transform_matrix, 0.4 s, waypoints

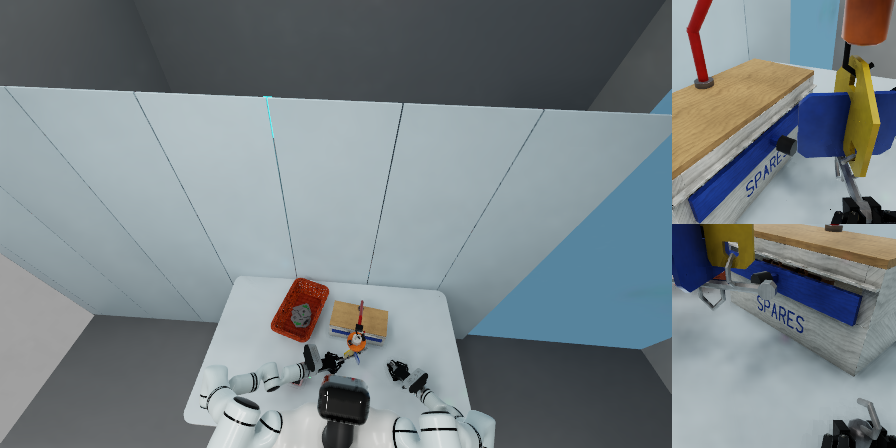R 301 -247 20, 67 51 -55, 62 -79 1, 20. L 285 -12 93, 36 -77 -52, -90 -43 1, 10. Camera -67 14 1340, 68 2 -73, 5 -100 2
right matrix: 0.422 0.616 0.665 0.301 0.346 -0.788 0.510 -0.247 0.838 0.015 -0.545 0.020; gripper: 0.020
left matrix: 0.230 -0.903 0.363 0.285 -0.471 -0.429 -0.770 -0.012 0.852 0.006 -0.524 0.093; gripper: 0.010

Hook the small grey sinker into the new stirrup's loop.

right matrix: 0.479 0.469 0.742 0.289 0.263 -0.883 0.388 -0.189 0.838 0.009 -0.546 0.037; gripper: 0.000
left matrix: 0.231 -0.903 0.362 0.285 -0.470 -0.429 -0.771 -0.012 0.852 0.008 -0.524 0.093; gripper: 0.000
